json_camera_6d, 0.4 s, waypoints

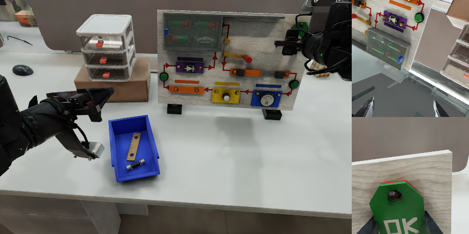R 328 -212 587, 8 -48 87, 100 6 -6, 44. L -156 -48 439, 49 -46 74, -83 0 56, 58. Camera 483, 1 -74 -67
{"right": {"position": [0.328, -0.212, 0.587], "rotation": [0.029, -0.873, -0.486, 0.996, 0.065, -0.057], "gripper": 0.044}, "left": {"position": [-0.156, -0.048, 0.439], "rotation": [0.255, 0.889, 0.380, -0.831, 0.001, 0.556], "gripper": 0.058}}

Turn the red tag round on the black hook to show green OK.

{"right": {"position": [0.328, -0.211, 0.587], "rotation": [0.029, -0.870, -0.492, 0.996, 0.065, -0.057], "gripper": 0.058}, "left": {"position": [-0.156, -0.048, 0.439], "rotation": [0.257, 0.889, 0.379, -0.831, 0.003, 0.557], "gripper": 0.058}}
